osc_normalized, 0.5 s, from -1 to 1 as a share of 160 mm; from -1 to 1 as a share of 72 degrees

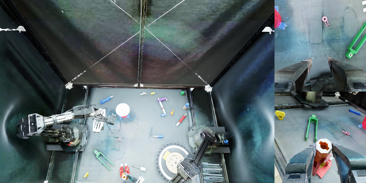R -246 86 103, 64 73 -24, 77 -58 26, 27. L 49 237 162, -15 -16 -98, -98 11 14, 30. Camera -213 27 1238, 44 -1 -90, 1 -100 2

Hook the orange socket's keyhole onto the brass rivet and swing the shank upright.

[-0.001, 0.000, 0.000, -0.002, -0.003, 0.002, -0.29, 0.732, -0.052, -0.253, 0.236, 0.014, 0.205, 0.02]
